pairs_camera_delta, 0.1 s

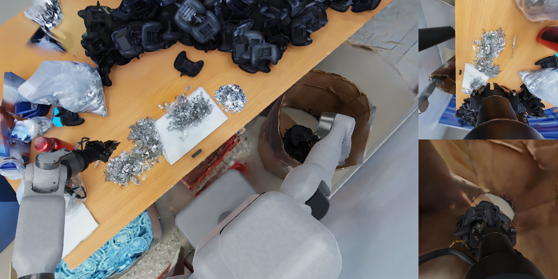R 573 9 1596, -6 -16 99, 99 -16 3, 31. L -329 11 1012, 35 -29 89, -87 -45 19, 11. Camera 1906, 0 -20 -98

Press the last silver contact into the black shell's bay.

R: position x=+3 y=-1 z=+27 rotation rx=+1.1 ry=+0.1 rz=+0.1 grip=-11 | L: position x=+0 y=+0 z=+0 grip=+1
